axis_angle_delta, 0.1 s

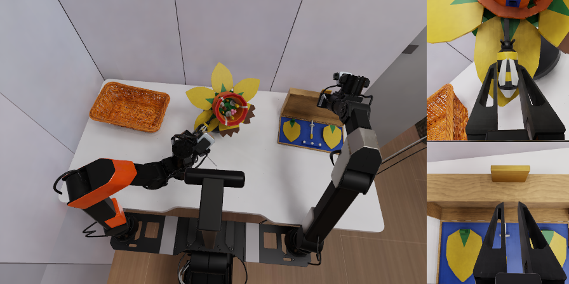R 492 -402 168, 73 -8 -68, -12 -99 -1, 13. L 311 55 181, 94 -29 -21, -35 -76 -55, 18. Camera -106 -4 889, 46 2 -89, 8 -100 1

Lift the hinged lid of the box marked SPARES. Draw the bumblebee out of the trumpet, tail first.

right position: -0.6 1.3 0.1; rotation: -0.14 -0.27 0.95 3.7; gripper: 1.9
left position: -1.0 -0.1 -0.8; rotation: 0.13 0.77 -0.62 3.3; gripper: 0.4
